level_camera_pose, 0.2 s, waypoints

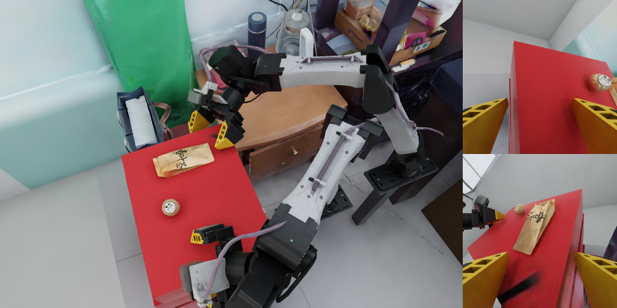R -87 661 435, -55 28 -79, -68 41 61, 93. L -88 666 136, -79 60 16, -15 -44 89, 93. Camera 916, -3 86 51, 100 4 0
R478665359445528421432541561093 L478667284421560516485456589093

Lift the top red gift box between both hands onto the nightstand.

R478666359445528421432541561094 L478667284422560517486456589094
